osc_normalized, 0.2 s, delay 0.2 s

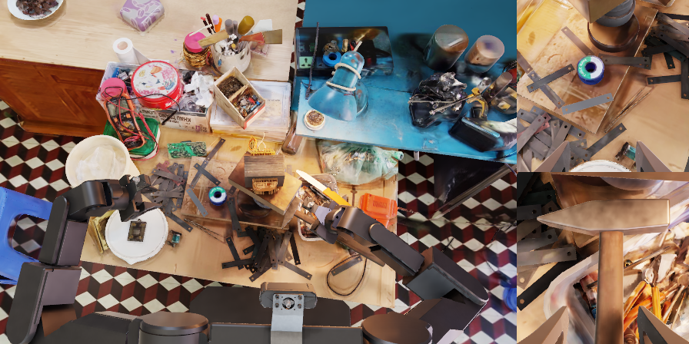R 334 -110 124, 22 42 -88, 89 -46 0, 45. L 353 323 252, 24 -66 -71, -94 -35 1, 42. Camera 49 50 1267, 35 0 -93, 3 -100 1

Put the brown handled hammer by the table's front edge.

[0.012, 0.019, -0.047, 0.007, -0.002, -0.011, 0.08, 0.000, 0.000, 0.000, 0.000, 0.000, 0.000, 0.16]
